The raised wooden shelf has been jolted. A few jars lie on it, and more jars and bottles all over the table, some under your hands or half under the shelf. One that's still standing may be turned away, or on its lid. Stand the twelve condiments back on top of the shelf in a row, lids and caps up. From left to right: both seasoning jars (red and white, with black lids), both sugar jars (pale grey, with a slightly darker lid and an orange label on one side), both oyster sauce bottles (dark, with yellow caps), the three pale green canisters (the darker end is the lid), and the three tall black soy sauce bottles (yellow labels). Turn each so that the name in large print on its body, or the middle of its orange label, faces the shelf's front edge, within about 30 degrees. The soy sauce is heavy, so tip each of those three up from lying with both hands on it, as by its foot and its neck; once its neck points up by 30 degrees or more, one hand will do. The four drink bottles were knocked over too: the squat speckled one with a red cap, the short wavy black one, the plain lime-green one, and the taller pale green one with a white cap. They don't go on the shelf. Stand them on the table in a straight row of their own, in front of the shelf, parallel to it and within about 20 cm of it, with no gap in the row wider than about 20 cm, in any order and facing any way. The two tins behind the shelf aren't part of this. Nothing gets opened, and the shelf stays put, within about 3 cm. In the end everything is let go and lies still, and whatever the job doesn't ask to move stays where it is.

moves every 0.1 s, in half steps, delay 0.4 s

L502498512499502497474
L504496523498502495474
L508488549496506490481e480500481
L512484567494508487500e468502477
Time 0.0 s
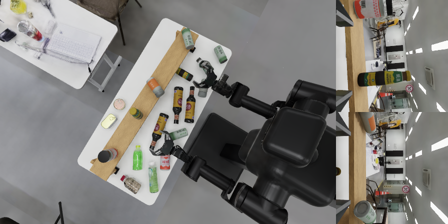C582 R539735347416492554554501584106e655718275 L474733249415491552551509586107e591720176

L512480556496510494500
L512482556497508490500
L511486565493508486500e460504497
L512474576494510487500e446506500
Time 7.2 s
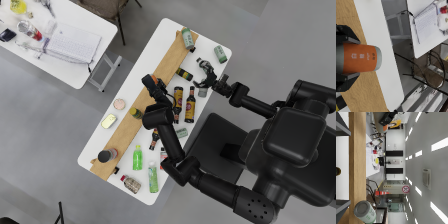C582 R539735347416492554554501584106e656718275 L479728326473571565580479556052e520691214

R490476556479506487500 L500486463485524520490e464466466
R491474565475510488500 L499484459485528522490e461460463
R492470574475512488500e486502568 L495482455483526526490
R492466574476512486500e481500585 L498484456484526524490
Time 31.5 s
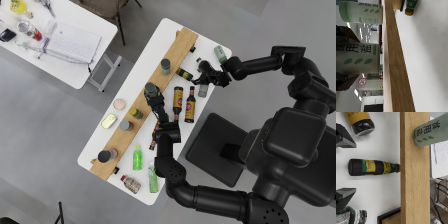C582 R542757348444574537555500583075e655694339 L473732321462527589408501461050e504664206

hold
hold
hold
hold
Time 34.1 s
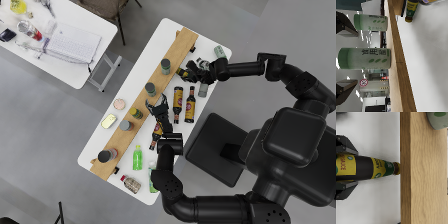C582 R527775357444574537555500583050e638703334 L478727308463526589408500462080e501658195

R499466502
R496458509
R494460509
R495466507
R494470509
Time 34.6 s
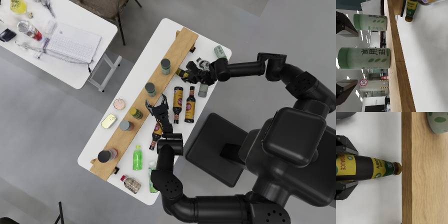C582 R528774355444575537555500584050e638703335 L478727308463526589408500462080e501658195

R494476509
R494478509
R495476507
R494474509
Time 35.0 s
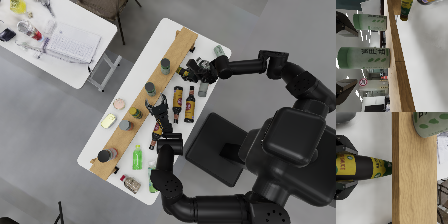C582 R528769355445575537555500584050e640701336 L478727308463526589408500462080e501658195

R494474509
R494480509
R495486507
R495490507
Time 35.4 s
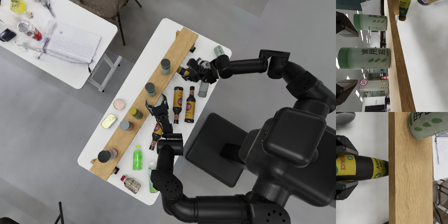C582 R528766355445575537555500584050e640701337 L478727308463526589408500462080e501658195

R495490507
R495490507
R495490507
R496492505
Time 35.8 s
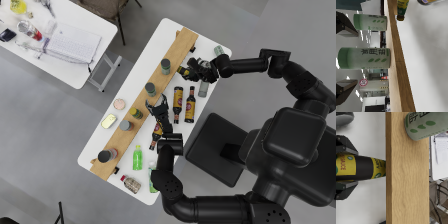C582 R528765355444574537555500584050e640700337 L478727308463526589408500462080e501658195

R499494504
hold
hold
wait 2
R509498495499500497490 L506494496499498497495
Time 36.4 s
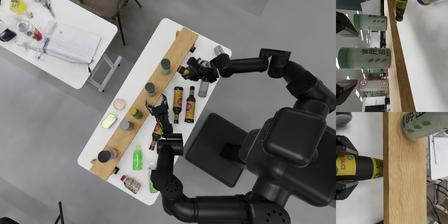C582 R527764356444574537555500584050e640700338 L478727308463526589408500462080e501658195

R520496489497498497490 L512486492498496495495
R541496478495496496490 L523470486497492490500
R561496471494494493490 L530460480495488485500
R553500476496494494490 L527464487498492488500
R553498476496494494490 L527458487498492488500
R560494468494494493490 L532458479495488485500
